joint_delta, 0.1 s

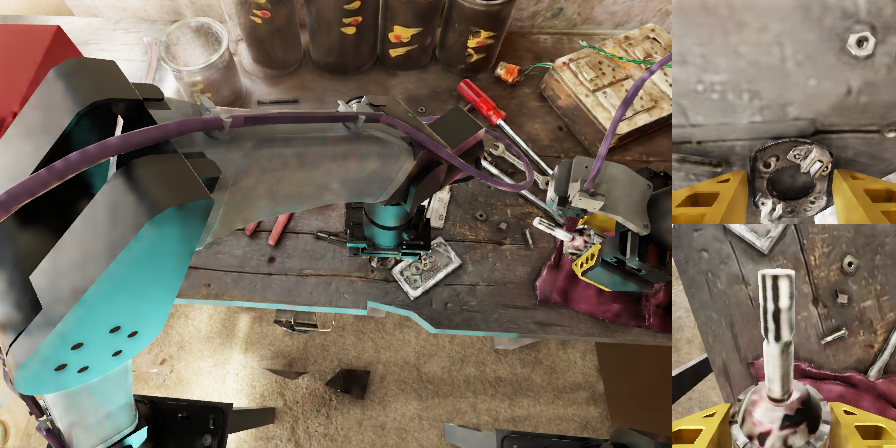R joints -6 78 57 -67 -19 -81, 228 -230 123, 7 33 -94, 97 -26 -2, 40. L joints -48 119 80 -52 0 -49, 250 -18 14, -1 0 -100, 2 -100 0, 35. Camera 54 3 547, 39 8 -92, 9 -100 -5

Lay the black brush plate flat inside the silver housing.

R500500500500500500460 L507461522436499515497
